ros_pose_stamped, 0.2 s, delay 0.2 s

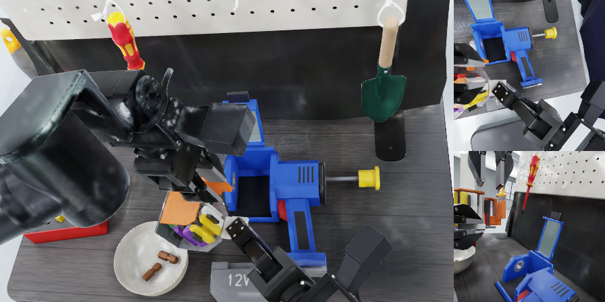R 430 -49 165, 72 67 -18, 1 -27 -96, 7. L 463 -17 239, 1 -27 -96, -99 14 -5, 22. Camera 154 -200 856, 49 23 -84, 12 -97 -19
right_pose: {position: {x: 0.4298, y: -0.0488, z: 0.1650}, orientation: {x: -0.730, y: 0.233, z: -0.317, w: 0.559}}
right_gripper: {position: 0.0072}
left_pose: {position: {x: 0.4627, y: -0.0168, z: 0.2394}, orientation: {x: 0.645, y: -0.751, z: 0.107, w: 0.087}}
left_gripper: {position: 0.0217}

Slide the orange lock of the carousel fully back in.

right_pose: {position: {x: 0.4300, y: -0.0490, z: 0.1651}, orientation: {x: -0.730, y: 0.233, z: -0.317, w: 0.559}}
right_gripper: {position: 0.0000}
left_pose: {position: {x: 0.4759, y: -0.0199, z: 0.2400}, orientation: {x: 0.644, y: -0.753, z: 0.107, w: 0.087}}
left_gripper: {position: 0.0218}
